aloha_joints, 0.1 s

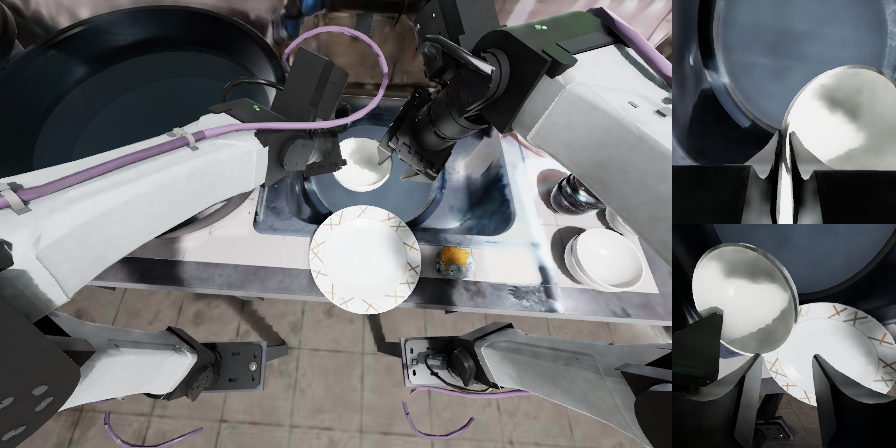R joints 19 84 77 -58 3 51, 305 -107 378, 42 8 -91, -48 -83 -30, 41. L joints -34 94 67 -22 -9 -37, 353 -2 320, 62 -23 -75, 0 -95 30, 5. Camera 42 4 752, 39 -2 -92, -2 -100 2
[-0.595, 1.640, 1.172, -0.390, -0.156, -0.641, 0.06, 0.325, 1.475, 1.345, -1.005, 0.052, 0.886, 0.47]

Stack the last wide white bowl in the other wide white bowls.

[-0.595, 1.640, 1.170, -0.386, -0.156, -0.641, 0.00, 0.314, 1.494, 1.309, -0.956, 0.047, 0.877, 0.48]
